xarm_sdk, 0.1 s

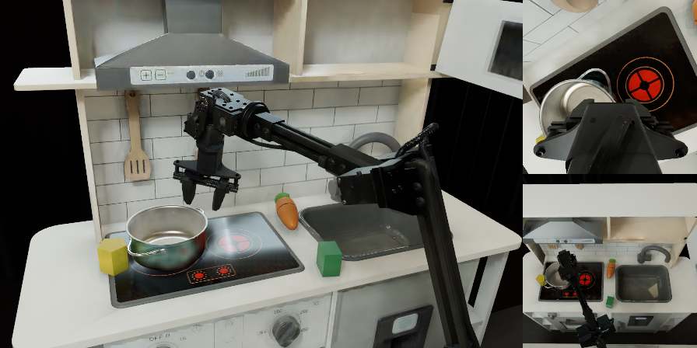R 392 157 150, 21 4 -98, -52 -84 -14, 33. Camera -187 333 446, 83 -39 -39, -41 -91 4
arm.set_servo_cartesian([392.0, 157.2, 149.7, -171.8, -8.9, -33.3])
arm.set_gripper_position(543)

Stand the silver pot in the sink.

arm.set_servo_cartesian([364.2, 167.8, 140.1, -171.8, -1.1, -32.9])
arm.set_gripper_position(566)
